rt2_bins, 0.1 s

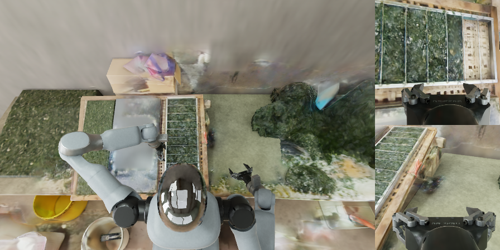R 312 -329 170, 80 25 -55, 30 -95 1, 102. L 384 136 175, 0 -21 -98, -100 0 0, 85. Camera -111 -11 1305, 54 0 -84, 0 -100 0

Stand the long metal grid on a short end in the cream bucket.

0 128 128 128 128 128 128 0 144 114 130 132 120 129 41
